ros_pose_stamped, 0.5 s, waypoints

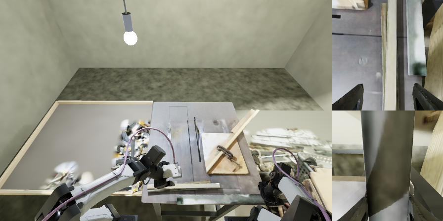R 114 -423 15, -3 -18 -98, -100 -2 3, 40. L 168 44 124, 3 -64 -77, -100 -6 0, 51. Camera -84 65 869, 68 1 -73, 1 -100 -1
right_pose: {position: {x: 0.1141, y: -0.4227, z: 0.0145}, orientation: {x: 0.713, y: -0.695, z: 0.052, w: 0.073}}
right_gripper: {position: 0.0396}
left_pose: {position: {x: 0.1681, y: 0.0439, z: 0.1244}, orientation: {x: 0.683, y: -0.645, z: 0.248, w: 0.236}}
left_gripper: {position: 0.0511}

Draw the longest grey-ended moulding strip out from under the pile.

right_pose: {position: {x: 0.1216, y: -0.4247, z: 0.0173}, orientation: {x: 0.709, y: -0.699, z: 0.062, w: 0.064}}
right_gripper: {position: 0.0000}
left_pose: {position: {x: 0.1645, y: 0.0455, z: 0.1264}, orientation: {x: 0.683, y: -0.646, z: 0.243, w: 0.237}}
left_gripper: {position: 0.0520}
